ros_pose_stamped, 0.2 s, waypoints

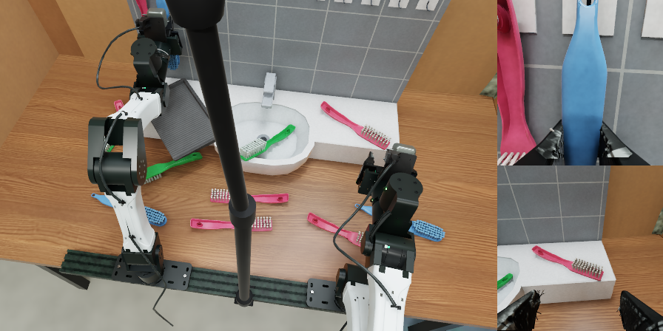R 253 -277 286, 96 -10 -25, -11 -99 -1, 57. L 577 295 356, 98 4 19, 4 -100 1, 26. Camera -210 -34 981, 51 7 -86, 13 -99 0
right_pose: {position: {x: 0.2535, y: -0.2773, z: 0.2858}, orientation: {x: 0.790, y: -0.043, z: 0.611, w: 0.030}}
right_gripper: {position: 0.0567}
left_pose: {position: {x: 0.5775, y: 0.2950, z: 0.3555}, orientation: {x: -0.635, y: -0.018, z: -0.772, w: 0.012}}
left_gripper: {position: 0.0265}

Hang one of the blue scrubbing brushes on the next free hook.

right_pose: {position: {x: 0.2535, y: -0.2773, z: 0.2857}, orientation: {x: 0.790, y: -0.043, z: 0.611, w: 0.029}}
right_gripper: {position: 0.0566}
left_pose: {position: {x: 0.5877, y: 0.2943, z: 0.3495}, orientation: {x: -0.634, y: -0.012, z: -0.773, w: 0.019}}
left_gripper: {position: 0.0214}
